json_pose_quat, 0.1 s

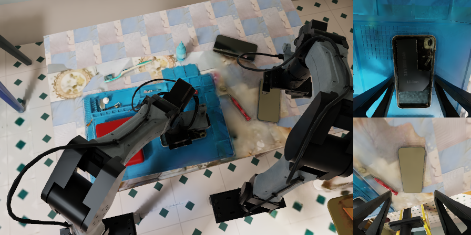R 286 -383 83, -1 1 -100, -37 -93 0, 86. L 247 -72 16, 0 -24 -97, -100 -3 1, 78. Camera 48 -16 798, 30 -6 -95, -21 -98 0
{"right": {"position": [0.286, -0.383, 0.083], "rotation": [0.003, -0.982, 0.188, 0.006], "gripper": 0.086}, "left": {"position": [0.247, -0.072, 0.016], "rotation": [0.089, 0.712, -0.691, 0.083], "gripper": 0.078}}

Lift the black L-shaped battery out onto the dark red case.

{"left": {"position": [0.245, -0.068, 0.032], "rotation": [0.048, 0.728, -0.683, 0.045], "gripper": 0.077}}
